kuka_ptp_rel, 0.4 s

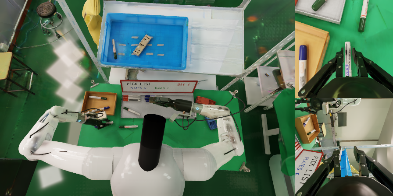R joints 53 -42 -28 67 -32 -81 -103, 345 -19 325, 18 98 0, 0 0 100, 33. L joints -87 13 80 -76 60 65 0, 259 288 38, 5 -50 -87, -96 -25 9, 24. Camera 32 10 1247, 33 -1 -94, 1 -100 1

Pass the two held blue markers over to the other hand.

R: GRIP(33.6)
L: PTP_REL {A1 1.43, A2 0.94, A3 0.34, A4 1.40, A5 -0.60, A6 -1.28, A7 1.53}
L: GRIP(21.4)
